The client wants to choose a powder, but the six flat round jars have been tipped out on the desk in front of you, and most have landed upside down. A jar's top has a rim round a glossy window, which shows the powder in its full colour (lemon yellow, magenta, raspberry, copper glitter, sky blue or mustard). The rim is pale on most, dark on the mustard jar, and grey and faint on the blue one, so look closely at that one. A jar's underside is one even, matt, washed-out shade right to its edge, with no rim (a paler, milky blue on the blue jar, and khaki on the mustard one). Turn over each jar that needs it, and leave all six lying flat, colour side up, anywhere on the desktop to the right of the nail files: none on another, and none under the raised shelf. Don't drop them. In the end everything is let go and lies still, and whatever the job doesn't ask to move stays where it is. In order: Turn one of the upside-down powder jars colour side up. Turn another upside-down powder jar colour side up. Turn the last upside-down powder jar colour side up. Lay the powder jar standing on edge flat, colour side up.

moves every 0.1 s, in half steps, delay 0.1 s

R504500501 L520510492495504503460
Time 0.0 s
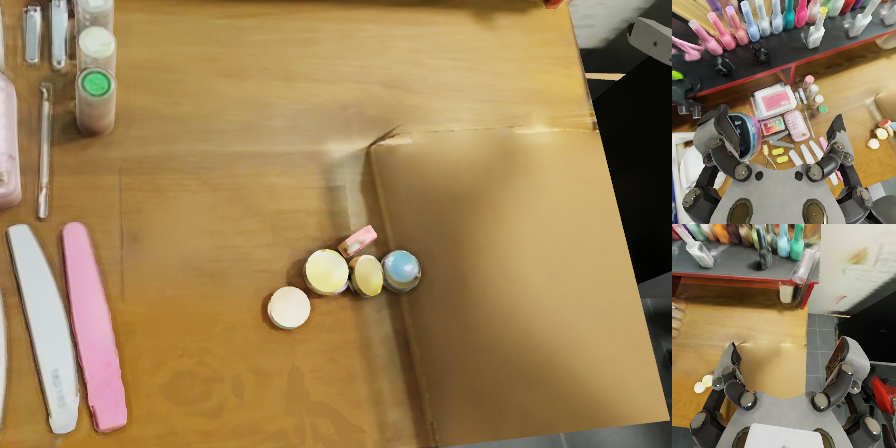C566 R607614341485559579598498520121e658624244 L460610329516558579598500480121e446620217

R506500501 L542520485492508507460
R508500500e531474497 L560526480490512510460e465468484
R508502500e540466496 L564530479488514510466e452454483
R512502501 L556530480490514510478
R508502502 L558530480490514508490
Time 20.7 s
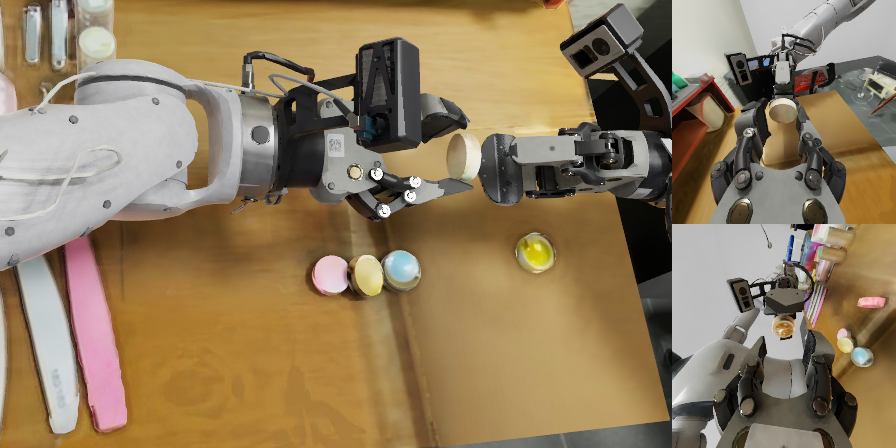C566 R571633314400500493499598517052e669606254 L566633313600500508508517402036e449600261

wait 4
R482498498
R466496497
R464494494
R475496494
R488498497500500500460
R494500499500500500460
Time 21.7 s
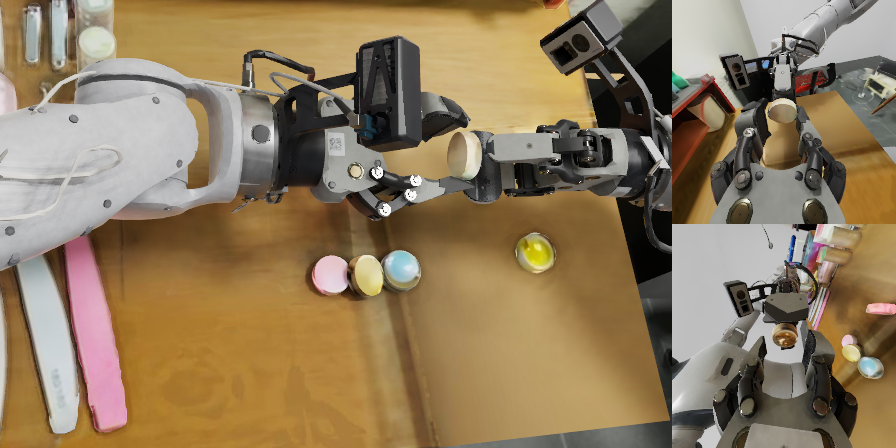C566 R566632314400500493499598518052e668607255 L566633313600500508508517402036e449600261

R498500500500500500460
R498500500500500500467
R498500500500500500467
R498500500500500500467
L500502500500500500519
L500500500500500500519
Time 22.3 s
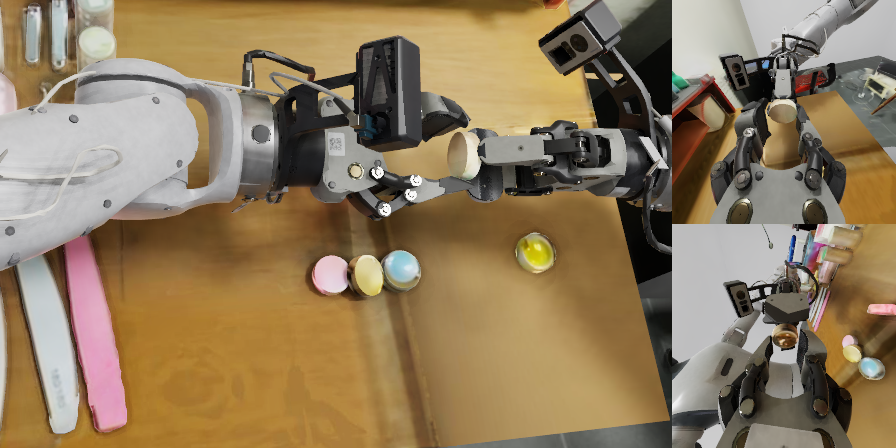C566 R565632314400500493498598518034e668607255 L566633313600500508508517402037e449600261

L500500500500500500517
hold
hold
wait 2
R514502503 L488502497
R527504506 L480504496
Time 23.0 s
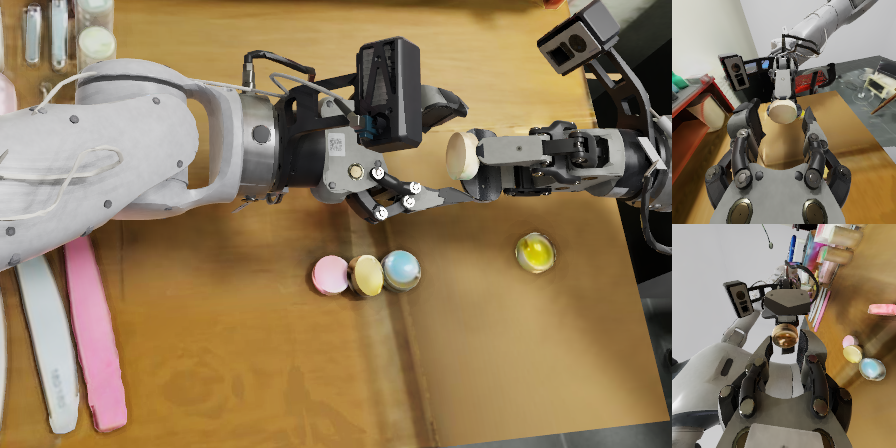C566 R565632314400500493498598518034e668607255 L566633313600500508508517402054e449600261

R540510513503498488490 L477514491497498512500
R543512518507496479490 L483520486496498526500
R542512522510494472490 L487518485497498534500
R542514524513492470490 L491516486496496536500
R540516525513492470490 L493516484496496536500
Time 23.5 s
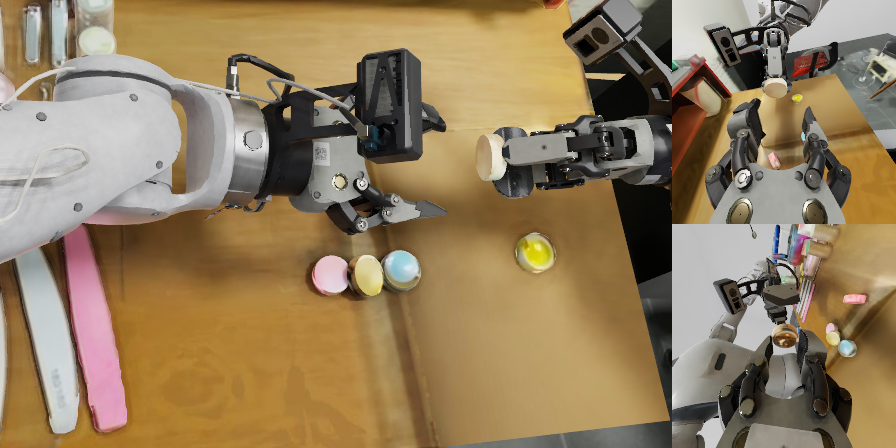C566 R573635316402515488512597523034e670603257 L562638311598519511507516402054e444595259

R537518527511494470490 L495516485496496536500
R535518526511494470490 L499518485496496536500
R535518526511492470490 L499518485496498536500
R533520526511492470490 L502518484496498538500e509490514
R529520527511492470490 L505516485496496538500e516494520
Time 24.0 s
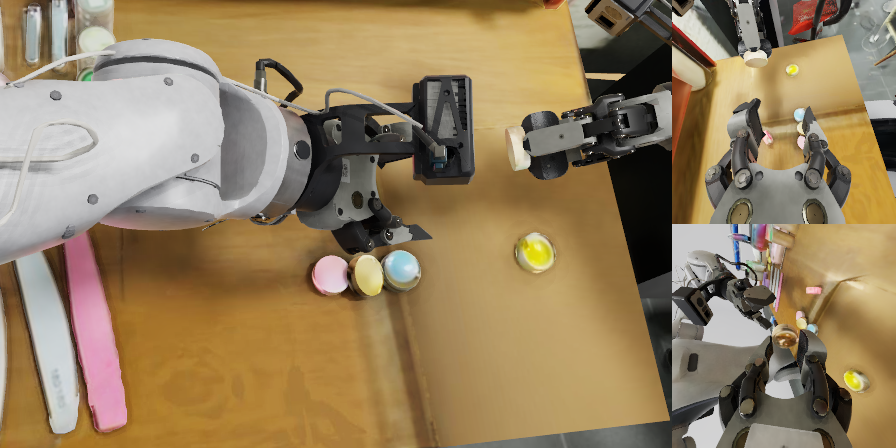C566 R582641321411543484536587534034e669599261 L561644308585552513507514401054e442589261

R527522526511492470490 L507514485497496534500
R525522528510492472490 L505516485497498534500
R525522526510492472490 L505518485496498536500
R523524526511492470490 L507518485496498538500
R523524526511492470490 L507520485496498538500
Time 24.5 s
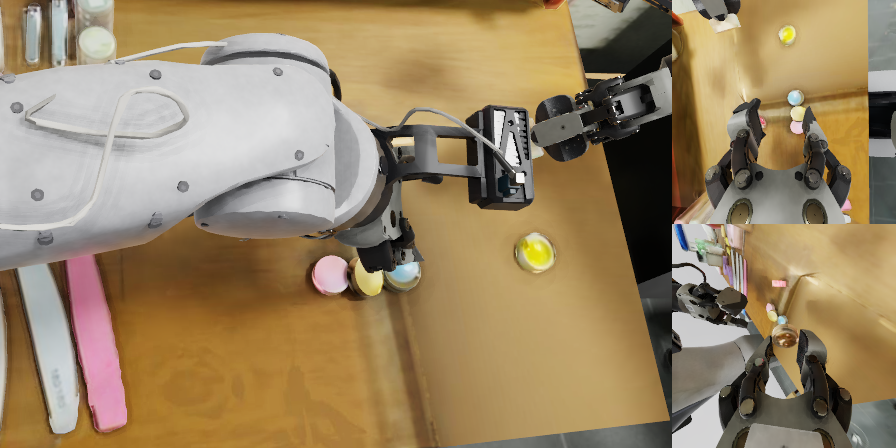C566 R589647328428567484555570545034e667595267 L561650304562577514507512401054e449586269

R521524525511492470490 L507520487498498538500
R521526523511492470490e486474528 L505522489498498538500
R520526523510492472490e486472528 L506520489496498536500e570502536
R523530526511492470490 L504522491496496536500e573502532
R521530525511492470490 L506522489494496536500
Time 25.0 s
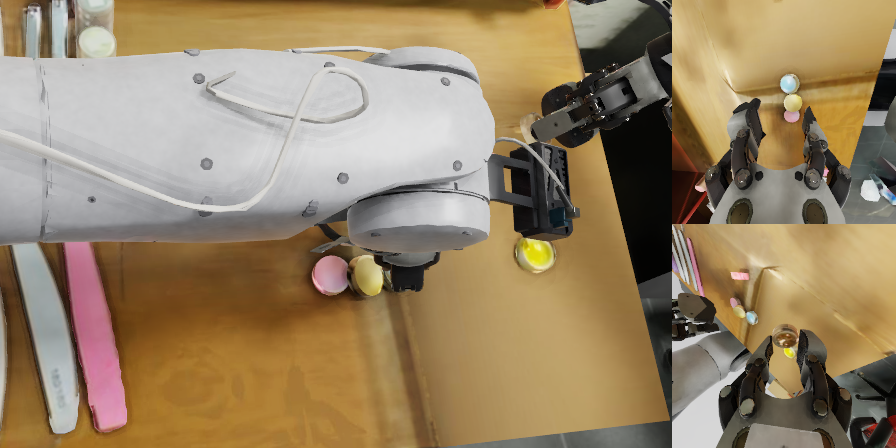C566 R595655334450586487568548556034e663591273 L561656302531594512506511401054e465584279

R518530520509490469490 L505522489496496538500
R515528518508492473490 L504520493497496534500
R508520512506496483490e488480518 L503514495497498522500e559464519
R507518508506496483490e488478518 L500514498497498522500e560456517
R510516508507494479490 L495514503500498527500
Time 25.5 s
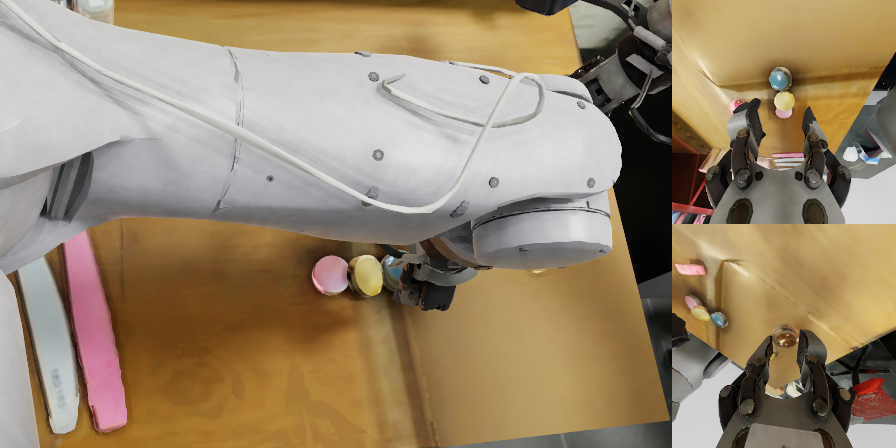C566 R599662338471595491573528563034e659589278 L562660299504600508507508401054e483581285

R503514507506494481490 L498514498499498524500
R500508502502496490490 L498510498499500514500
R500508500503496488490 L498508500498498516500e548464505
R503510503506496483490e488478516 L496510499497498522500e563456504
R500512500506494481490e484474517 L496508507501498525500
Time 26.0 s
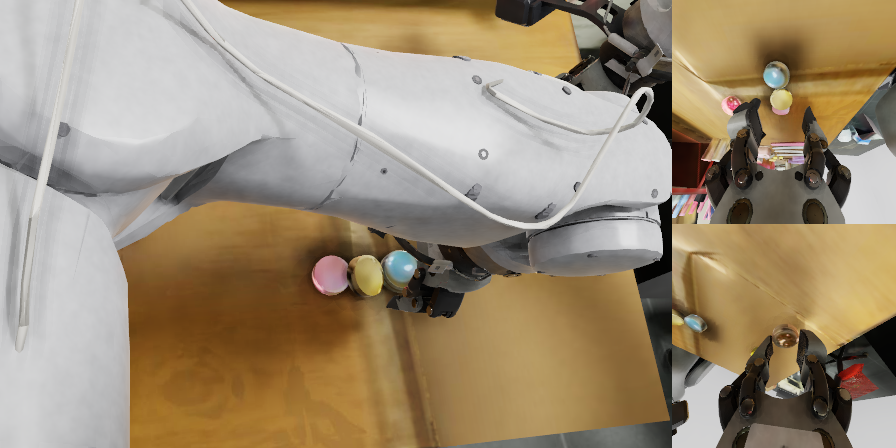C566 R601665339485599495573514566034e656587281 L562663298486599506507507401054e496576286

R502506502505496487490 L495508505500498516500
R500506502505496487490 L498508502498498516500
R502510502506494483490 L494510499497498524500e566480488
R498506498503496488490 L500508498498500516500e560470489
R497502497e492484508 L498500508503502507500
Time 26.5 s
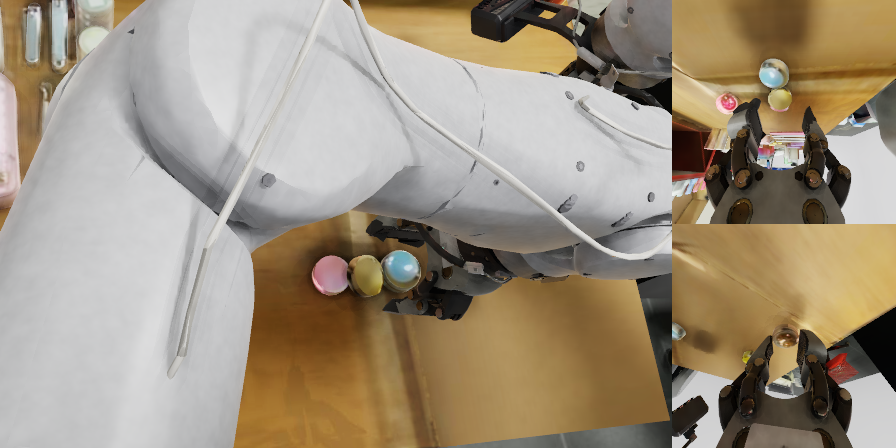C566 R601667340498600500572501570034e653584283 L561666297470595503509506401054e509573285

Re497484505 L494500507
hold
hold
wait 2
R500514500 L495516503
R500528500 L489532506
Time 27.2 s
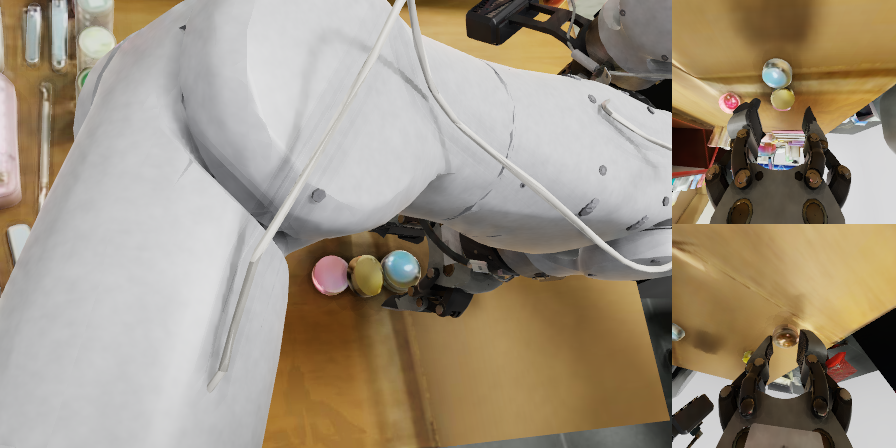C566 R601668340500600500572500570033e652582284 L560666298468595505508507401054e512570285

R502536498 L487538505
R503534497 L487536503e507502497
R501524496 L489526504e509494498
R501518496 L491514504
R500510498500498500522e495492505 L495504503502500500460
